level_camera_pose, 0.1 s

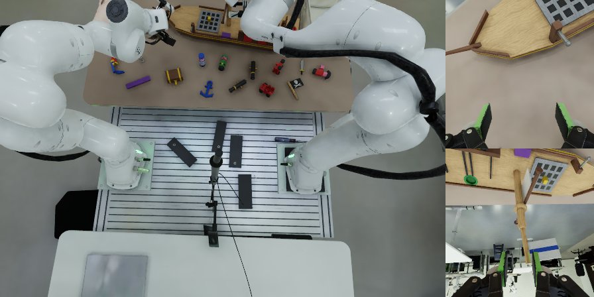R 54 689 767, -10 77 63, -99 -7 -8, 36. L -234 893 720, 20 86 48, 80 14 -59, 87. Camera 1003, 1 97 25, 100 -1 0
R513672442490577563401493492036 L441723430520586548580514441087

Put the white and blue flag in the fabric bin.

R511673444490577563402503481036
